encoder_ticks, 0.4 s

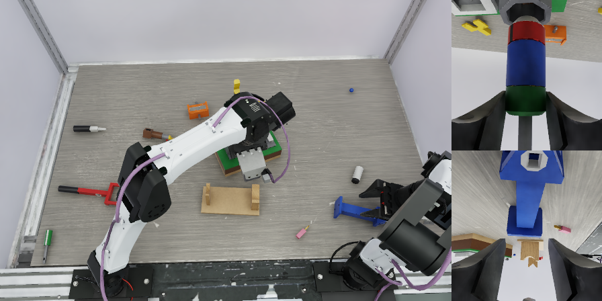R joints -45 79 46 -67 -19 54, 162 -351 75, 10 35 -93, -98 18 -4, 47. L joints -56 124 122 -76 -28 112, 357 -20 184, 48 13 -87, -26 97 0, 41. Camera -182 16 959, 51 -1 -86, -3 -100 -1
1538,2951,2567,1291,1834,2659,47,1413,3464,3436,1178,1727,3327,41

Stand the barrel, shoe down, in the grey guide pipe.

1554,2958,2538,1334,1853,2725,47,1413,3465,3438,1180,1719,3324,30
